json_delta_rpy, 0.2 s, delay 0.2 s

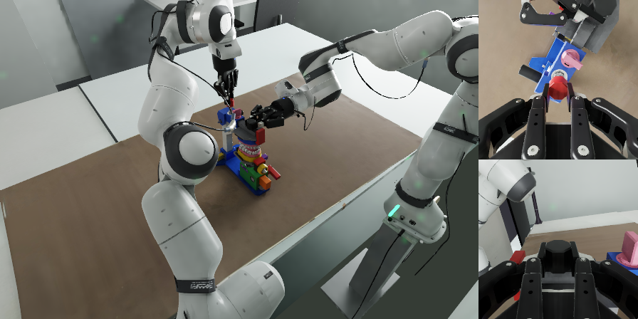R 418 34 273, -1 100 -1, 99 1 -13, 29. L 544 36 300, -13 -1 -99, -48 88 6, 26. Camera -175 522 868, 57 -42 -70, -59 -81 0

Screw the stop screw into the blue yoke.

{"right": {"grip": 0.00}, "left": {"position": {"x": -0.1, "y": -0.7, "z": -0.6}, "rotation": {"roll": -2.4, "pitch": -0.3, "yaw": -20.0}, "grip": 0.00}}
